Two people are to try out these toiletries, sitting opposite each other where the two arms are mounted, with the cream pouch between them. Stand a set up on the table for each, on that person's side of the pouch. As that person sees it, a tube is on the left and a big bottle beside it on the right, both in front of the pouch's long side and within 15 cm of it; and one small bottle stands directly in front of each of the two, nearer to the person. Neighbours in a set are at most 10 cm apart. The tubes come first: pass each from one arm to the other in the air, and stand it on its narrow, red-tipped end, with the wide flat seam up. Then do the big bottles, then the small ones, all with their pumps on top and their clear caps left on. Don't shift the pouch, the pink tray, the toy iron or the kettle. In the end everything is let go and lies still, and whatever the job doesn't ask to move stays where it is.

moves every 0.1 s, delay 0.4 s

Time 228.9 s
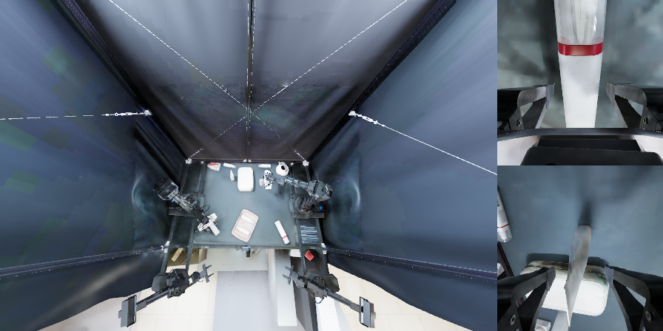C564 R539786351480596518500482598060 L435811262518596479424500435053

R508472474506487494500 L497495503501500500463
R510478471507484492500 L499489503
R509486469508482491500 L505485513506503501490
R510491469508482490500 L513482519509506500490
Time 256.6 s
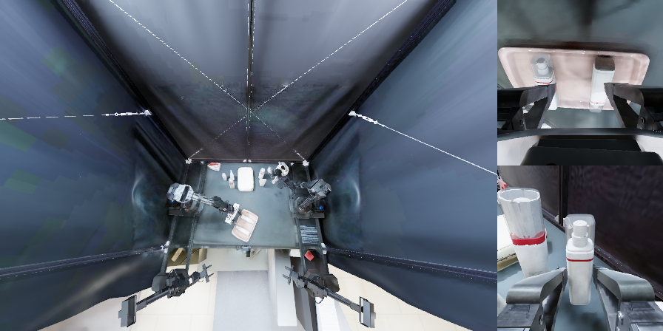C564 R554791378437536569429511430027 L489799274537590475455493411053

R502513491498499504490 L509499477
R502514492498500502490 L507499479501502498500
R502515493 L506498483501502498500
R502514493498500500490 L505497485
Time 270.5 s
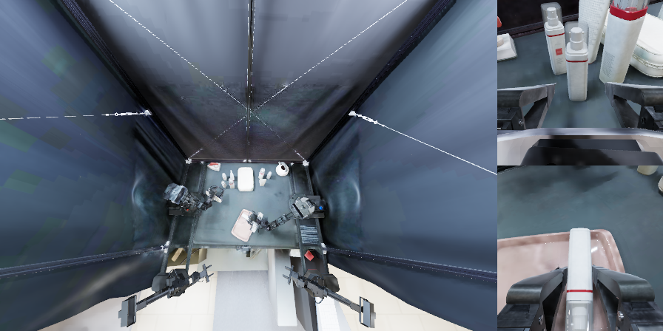C564 R505808279431564534448489415028 L448798338546541579414499551053

R515487532483512508490
R518489532484513507490
R519490532484513506490
R520491531484513505490
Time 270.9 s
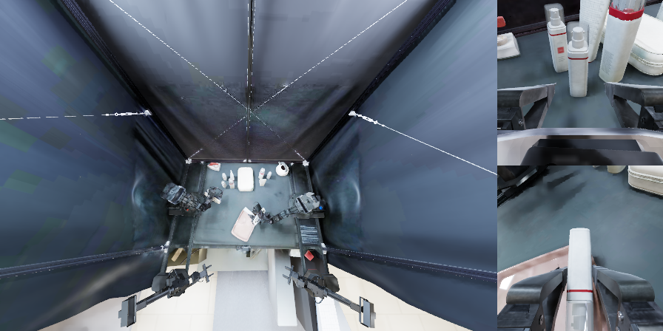C564 R509803289429563532438466429028 L446797337546541579413500550053

R522493532484514505490
R524496531485514504490
R525497531485514504490
R525499530485515503490
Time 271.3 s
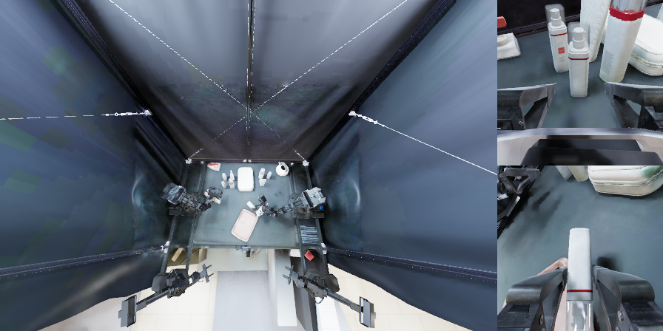C564 R515800300429564530431447450028 L446797337545541579413500550053

R525500529485515503490
R525501527485515503490
R526502526485515503490
R525503524485515502490
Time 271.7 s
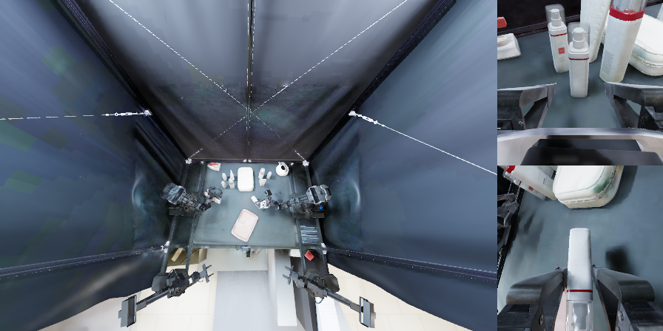C564 R524798311431566530428436475027 L446797337545540579413499550053

R525504522485515502490
R523504520485516502490
R523505519485516502490
R521505518484516502490
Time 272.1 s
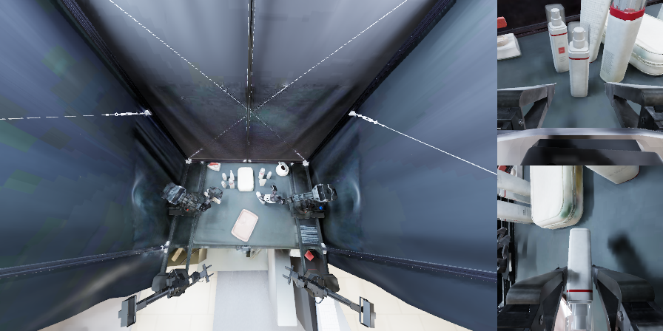C564 R532798320434569529429430503027 L446797337545540579413499550053

R520504517484516503490
R519505516484516503490
R517505515484516503490
R515504514484516503490
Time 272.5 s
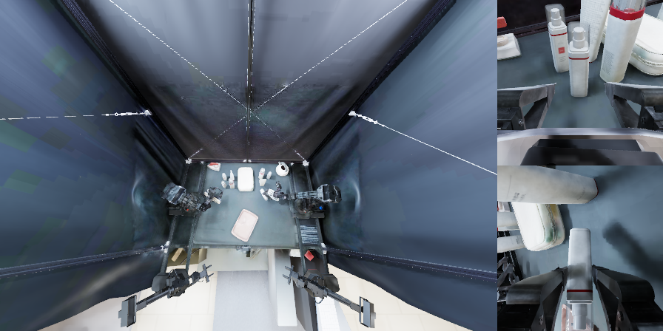C564 R540799327437572528434431530027 L446797337545540579413499550053

R514504514484516503490
R512503513484516503490
R511502513484515503490
R509502513484515503490
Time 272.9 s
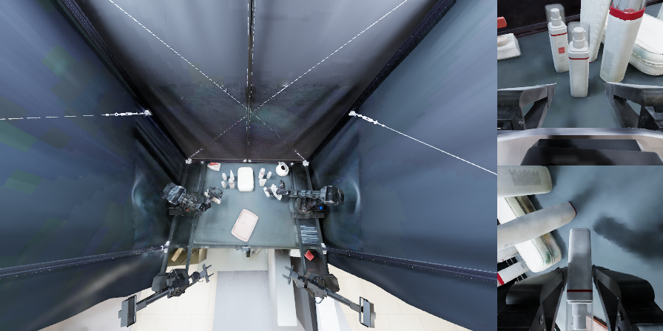C564 R546800333439575526446436555027 L446797337545540579413499550053

R508501513485514504490
R504499514485514505490
R502498515484515505490
R501497516483516506490
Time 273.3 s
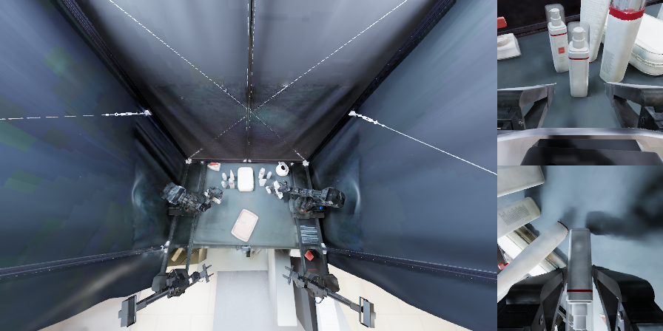C564 R551801337440577523462448576027 L446797337545540579413499550053

R501497517483515506490
R500497518483515506490
R499497517484514505490
R498498512489509503490
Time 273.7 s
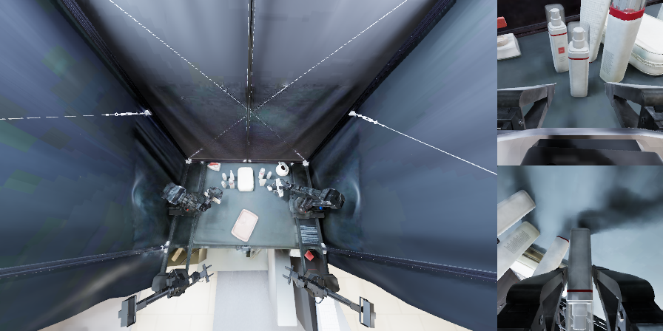C564 R554801341440578519480462590027 L446797337545540579413499550053

R498498511491507503490
R498498511491507503490
R499498512491508503490
R499499512491507503490
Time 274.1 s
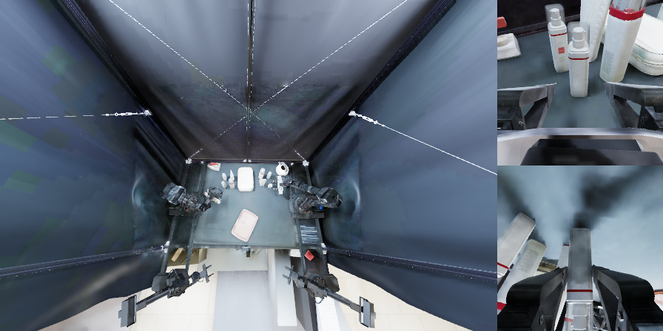C564 R555800346439578514498480598027 L446797337545540579413499550053

R499499511490507503490
R498499511492507502490
R498500509493506502490
R498500507496503502490
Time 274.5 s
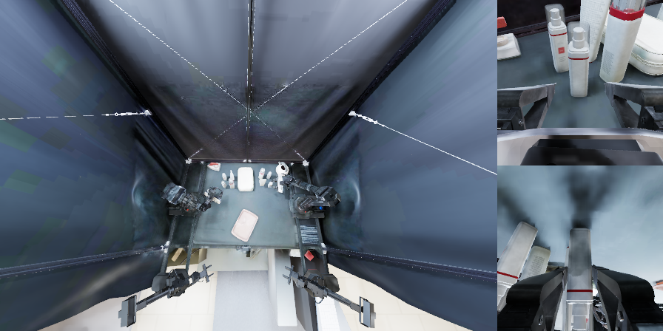C564 R555800348438577511506490599027 L446797337545540579413499550053

R498499506498502501490
R498499505
R498498504
R497498504
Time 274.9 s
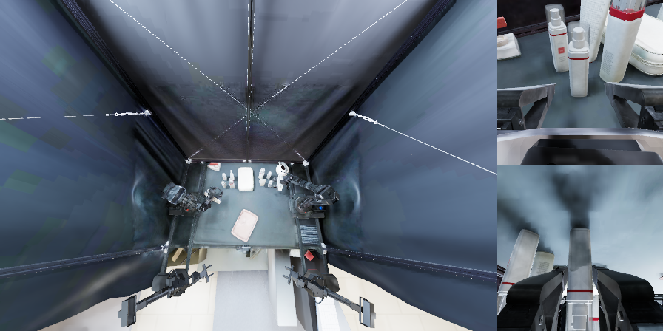C564 R555801350437577509513499599027 L446797337545540579413499550053

R497498504
R498499503
R499499502
hold
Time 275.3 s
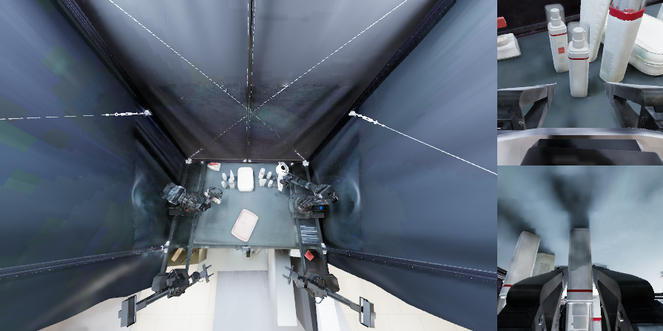C564 R555801351437577508513500599027 L446797337545540579413499550053

hold
hold
hold
hold
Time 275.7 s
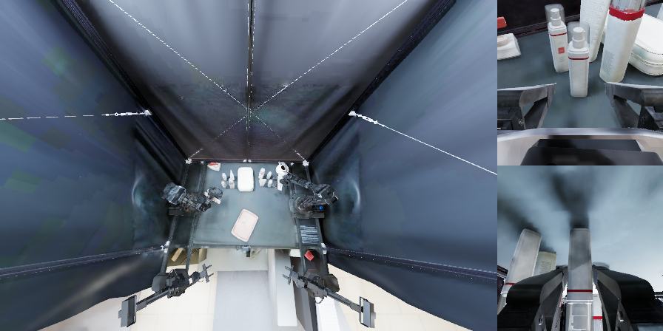C564 R555800352437577508514500599027 L446797337545540579413499550053

R500504500500500501490
R499507500500500503490
R499509499
R502510497
R502508496
R503506496
R503504496
R503504496
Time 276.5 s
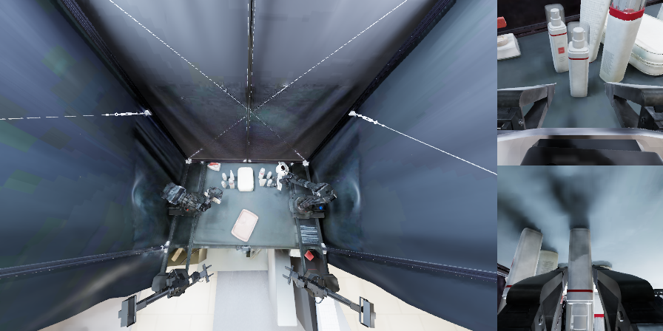C564 R554801353434575509514500599027 L446797337545540579413499550053

R503504496500499499527
R503504496500499498527
R503503497500500499522
R501502497500500499505
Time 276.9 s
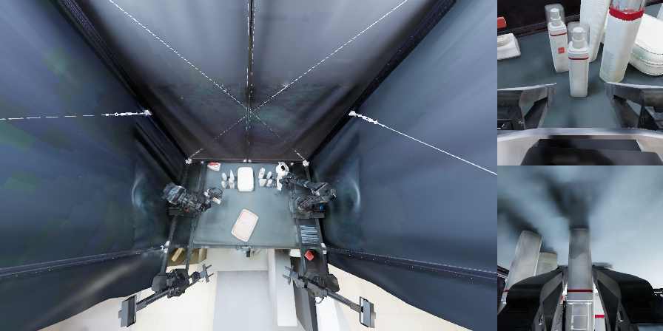C564 R553802353434575509515501599027 L446797337545540579413499550053

R500501498
hold
hold
hold
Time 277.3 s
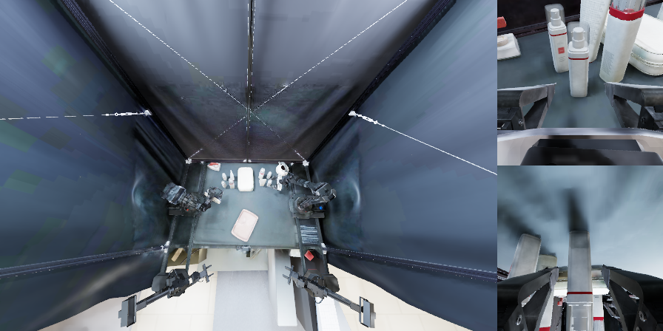C564 R554803352435575509514501599053 L446797337545540579413499550053

hold
R504494498
R509489498
R515483498
R521479499
R522478500
R522479499
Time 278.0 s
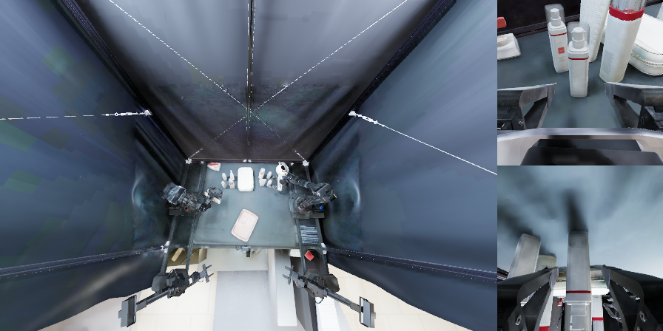C564 R555802351435576509514500599053 L446797337545540579413499550053

R519482499
R516484499
R512488500
R510490501
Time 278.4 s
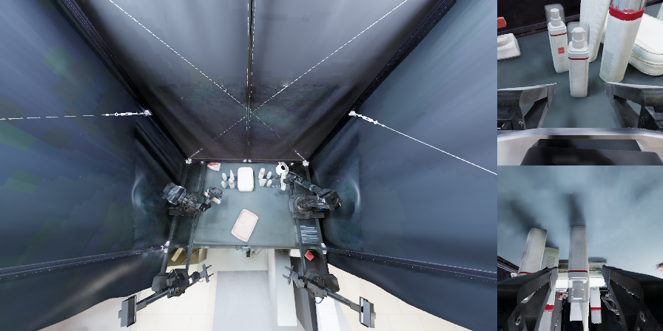C564 R561794351435575509514500599053 L446797337545540579413499550053

R506494503
R503496504
R501497505
R501498505
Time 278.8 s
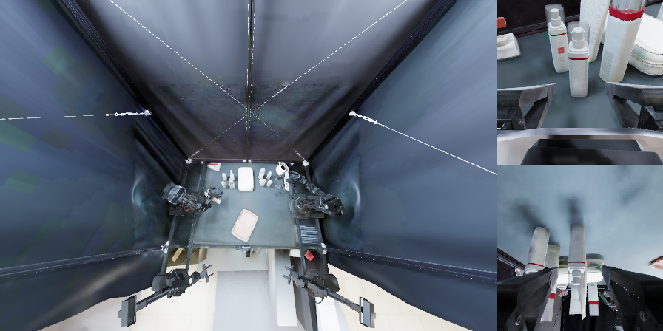C564 R566789349435576508513500599053 L446797337545540579413499550053

R500498505
R500498505
R500497505
R500498504
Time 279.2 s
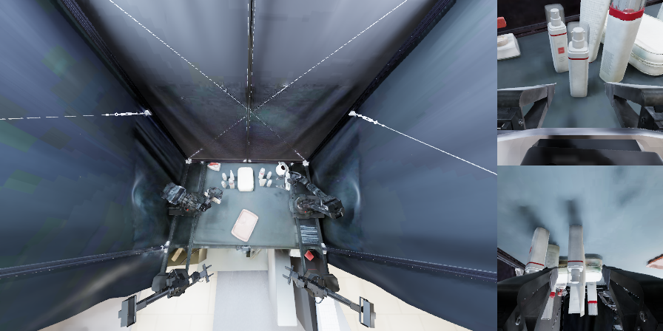C564 R567789349435576508513500599053 L446797337545540579413499550053

R500500502
hold
hold
hold
hold
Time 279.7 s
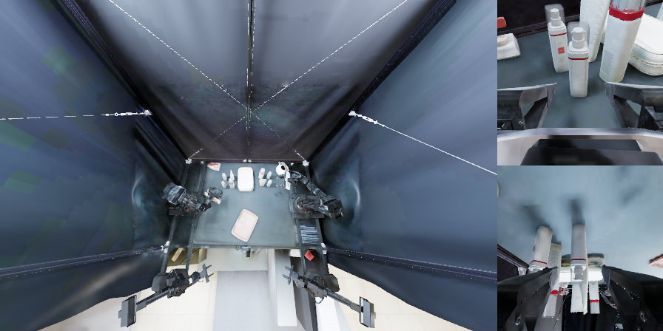C564 R568788350435576509514500599053 L446797337545540579413499550053

hold
hold
hold
hold
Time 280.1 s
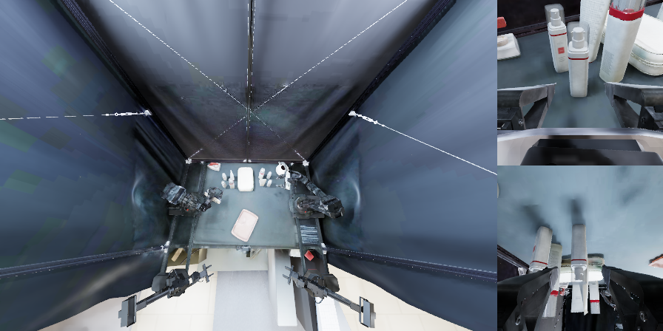C564 R568788350435576509514500599053 L446797337545540579413499550054

hold
hold
hold
hold
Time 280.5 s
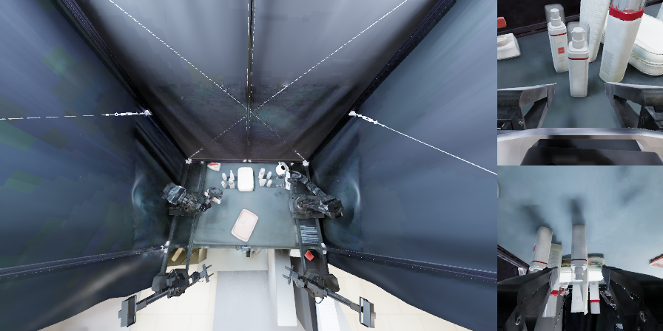C564 R567788350435576509514500599053 L446797337545540579413499550054

hold
hold
hold
hold
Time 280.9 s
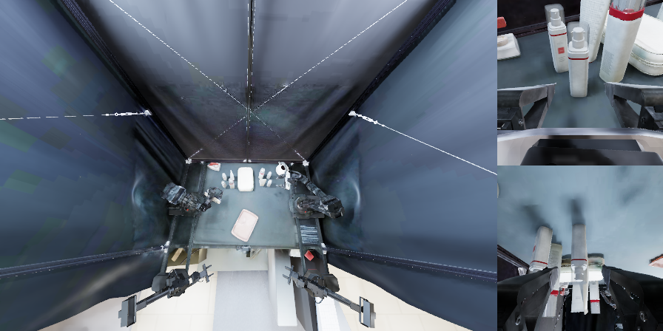C564 R567788350435576509514500599053 L446797337545540579413499550054

done
